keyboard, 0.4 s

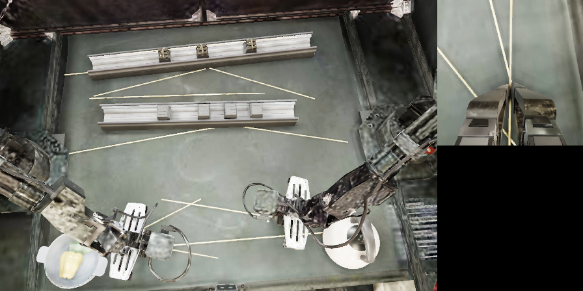R 131 817 133, -39 92 6, -14 0 -99, 1. L -162 820 68, 30 95 -5, -16 0 -99, 2. Camera 831, 0 93 36, 100 0 0

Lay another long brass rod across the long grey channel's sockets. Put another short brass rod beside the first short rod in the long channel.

R> a3 r10 w3 e1 x1 L> a1 r12 x2
